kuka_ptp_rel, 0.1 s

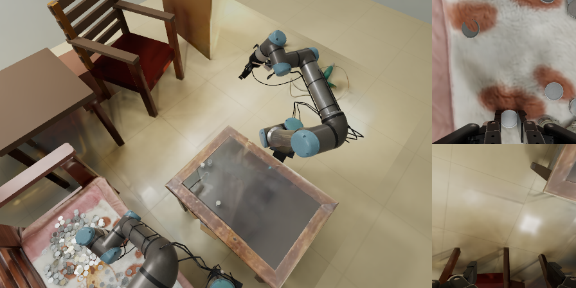R joints 46 -126 111 -96 -70 -42, 380 -533 428, 48 1 -88, -3 100 -1, 88. L joints 85 -60 102 -131 -96 13, 607 518 23, -2 -11 -99, 31 94 -11, 23. Camera 51 436 1373, 23 -44 -87, -89 -46 0

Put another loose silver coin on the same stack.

L: PTP_REL {A1 -0.34, A2 -2.09, A3 -0.89, A4 2.79, A5 0.10, A6 -0.95}
L: GRIP(0.0)
